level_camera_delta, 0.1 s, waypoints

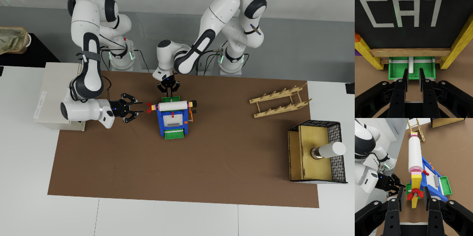R -181 1086 358, 76 59 25, 6 33 -94, 37. L -51 1341 521, 5 88 -47, -100 1 -8, 22. Camera 1449, 0 96 27, 100 0 0

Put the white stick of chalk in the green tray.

R440456474503497502499 L502449565500499501499
